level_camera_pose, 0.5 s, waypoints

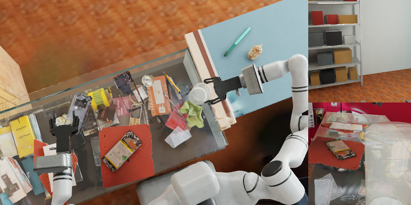R 190 1157 270, -84 50 -19, -29 -12 95, 60. L -309 1094 175, -10 26 96, 99 2 10, 62. Camera 1252, 0 98 20, 100 0 0
R547789318416550481471488595060 L423773294490526596599502510062

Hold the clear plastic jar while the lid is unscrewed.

R557786320435574484439462570038
